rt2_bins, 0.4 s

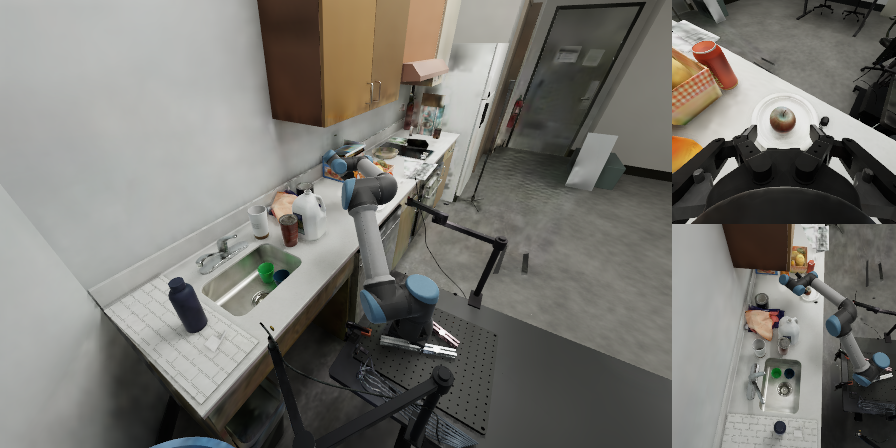R 542 -587 264, -54 -40 -74, -59 81 0, 82. Camera -75 686 984, 44 -70 -57, -85 -53 0

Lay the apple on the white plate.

0 128 128 128 128 128 128 9
